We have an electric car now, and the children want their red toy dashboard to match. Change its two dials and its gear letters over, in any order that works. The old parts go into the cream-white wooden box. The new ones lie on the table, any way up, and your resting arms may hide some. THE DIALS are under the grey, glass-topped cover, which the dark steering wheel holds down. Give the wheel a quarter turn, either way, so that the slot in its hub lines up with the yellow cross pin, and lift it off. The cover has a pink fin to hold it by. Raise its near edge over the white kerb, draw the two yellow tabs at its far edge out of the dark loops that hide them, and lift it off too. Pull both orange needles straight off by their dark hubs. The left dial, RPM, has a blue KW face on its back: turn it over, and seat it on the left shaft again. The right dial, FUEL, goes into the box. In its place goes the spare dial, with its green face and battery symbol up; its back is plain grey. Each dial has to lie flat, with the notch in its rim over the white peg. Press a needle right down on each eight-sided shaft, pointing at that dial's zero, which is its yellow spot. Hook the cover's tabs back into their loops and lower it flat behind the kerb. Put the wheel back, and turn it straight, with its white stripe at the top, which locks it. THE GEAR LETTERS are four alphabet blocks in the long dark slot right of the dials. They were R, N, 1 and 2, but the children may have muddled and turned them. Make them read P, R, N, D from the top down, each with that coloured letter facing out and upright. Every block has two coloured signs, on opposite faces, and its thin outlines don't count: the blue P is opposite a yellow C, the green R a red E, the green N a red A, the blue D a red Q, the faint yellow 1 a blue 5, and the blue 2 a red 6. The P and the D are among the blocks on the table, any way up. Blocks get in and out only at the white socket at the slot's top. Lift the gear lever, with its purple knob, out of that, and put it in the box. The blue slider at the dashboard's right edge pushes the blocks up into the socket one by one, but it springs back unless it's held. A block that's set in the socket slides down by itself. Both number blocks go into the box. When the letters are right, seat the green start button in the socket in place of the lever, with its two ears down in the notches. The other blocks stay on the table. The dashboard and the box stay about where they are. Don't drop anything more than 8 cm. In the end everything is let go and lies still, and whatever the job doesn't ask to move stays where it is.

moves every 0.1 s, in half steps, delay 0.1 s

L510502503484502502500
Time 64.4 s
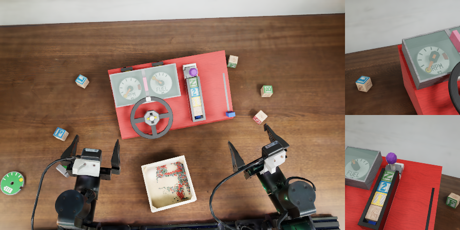C570 R551674302457503590590492543099 L457675298505510599599511494099

L519502503469506504500
L526486507461506505492
L527456513470506506492
L529452518471504508492
L529460523470502510495
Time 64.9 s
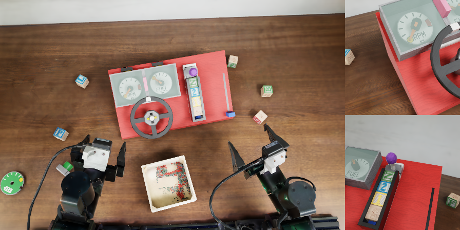C570 R551674302457503590590492543099 L463680299511539592598513483091

L533462528469502513493
L535464533471502514495
L540468540472502516494
L543472541475502519495
L550480544476502521493
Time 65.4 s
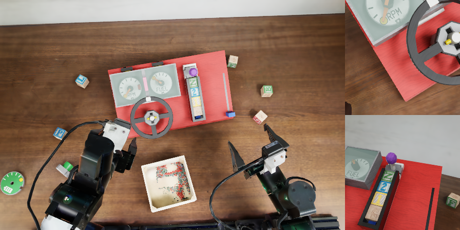C570 R551674302457504590590492543099 L471681303509567574594519471080

L553486545477502522495
L558492548479502524493
L561498549482502525495
L542490539492500516500
L536494535497500514500
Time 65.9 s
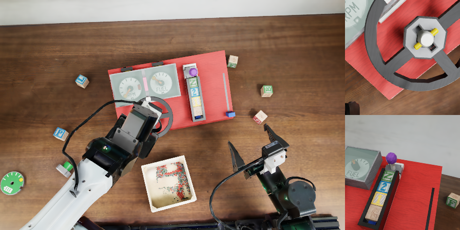C570 R551674302457504590590492543099 L483686309498584554587528459071

L533494534498500512500
L540502534495500513500
L531502528496500512500
L525498529502498506500
L518494527505498502500
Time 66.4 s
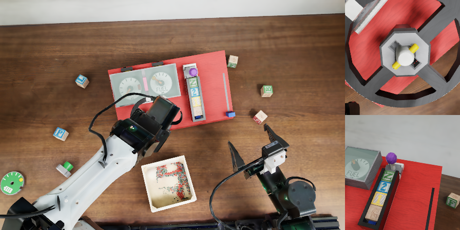C570 R551674302457504590590492543099 L489691312490588546582533453071

L515494526507498501500
L516494528507498501500
L517492530508498499500
L518492529508500499500
L517492530508500499500
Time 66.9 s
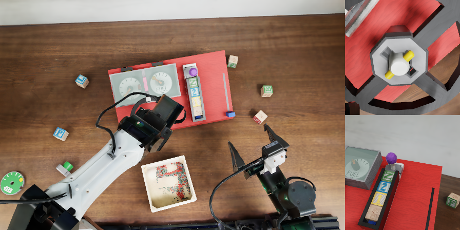C570 R551674302457504590590492543099 L489695313488589543581534452071

L516488528508500499500
L514484524508500499500
L514478524510500498500
L514478524510500498500
L514478523510500498500
L514478523510498498500
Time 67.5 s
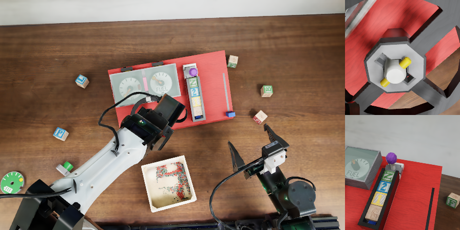C570 R551674302457504590590492543099 L490696315487589543581535452071

L509482518508500499500
L506490510
L502498504
hold
hold
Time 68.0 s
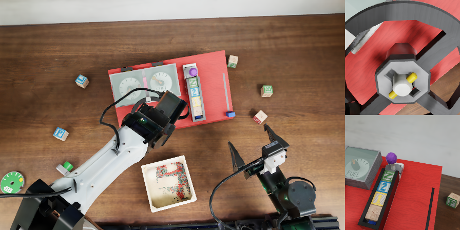C570 R551674302457504590590492543099 L491694317488588547581536454071

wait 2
L500510506
L498520512
L496522510500500500500
L490524506
L487526501
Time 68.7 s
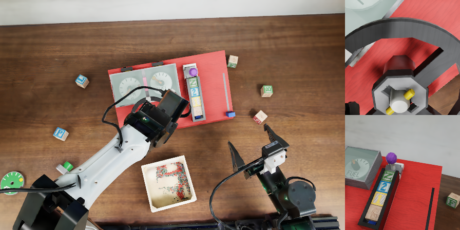C570 R551674302457504590590492543099 L493694320490586549581536454071

L482532499
L480536498494496502500
L476536495494496502500
L475536491493496503500
L475538491491496504500
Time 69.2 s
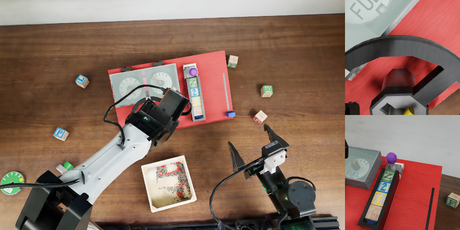C570 R551674302457504590590492543099 L494696322491585552581536454071

L475534491491496504500
L476530488491498504500
L478526488493498503500
L479526487493498503500
L479526485493498503500
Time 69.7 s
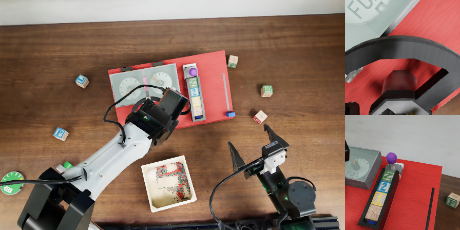C570 R551674302457504590590492543099 L494697323490585551581537454071

L479524485493496503500
L483518490494498500500
L491508495
L496504495
L503500497
